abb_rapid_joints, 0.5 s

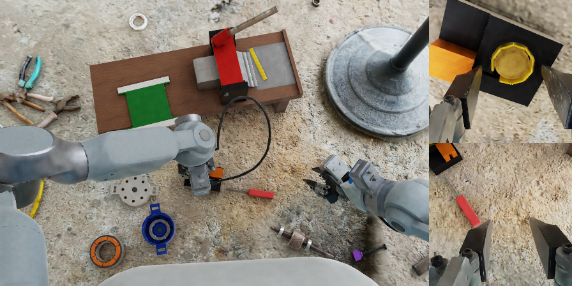R joints -52 11 -33 112 50 -14 0, 320 -238 187, 40 41 -82, 71 -70 0, 35. L joints 6 -71 79 -74 35 -8 55, 370 40 45, 1 0 -100, -16 99 0, 51. Camera 104 7 1197, 29 -2 -96, -5 -100 0
T_ROB_R: MoveAbsJ [-52.2,11.4,-33.2,112.2,49.8,-13.8,-0.4], vmax, fine, tool0;
T_ROB_R: g_MoveTo 34.8;
T_ROB_L: MoveAbsJ [6.4,-71.0,79.4,-74.2,34.9,-7.9,55.1], vmax, fine, tool0;
T_ROB_L: g_MoveTo 51.3;

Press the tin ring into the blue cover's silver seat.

T_ROB_R: g_MoveTo 36.3;
T_ROB_L: MoveAbsJ [6.7,-71.0,79.4,-73.3,34.7,-8.8,54.4], vmax, fine, tool0;
T_ROB_L: g_MoveTo 26.9;
